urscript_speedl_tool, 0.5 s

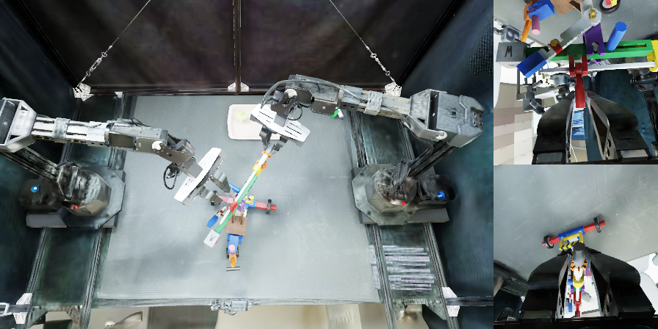R 76 754 391, -14 98 -17, 84 3 -54, 14. L -30 722 232, 62 70 -35, 54 -7 84, 12. Camera 974, 1 91 42, 100 -2 0

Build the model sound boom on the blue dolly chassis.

speedl(in_tool([-0.012, 0.000, 0.005, -0.04, 0.00, 0.01]), a=5) # right
rq_move(255) # right
speedl(in_tool([0.000, 0.000, 0.000, 0.00, 0.00, 0.00]), a=5) # left
rq_move(255) # left
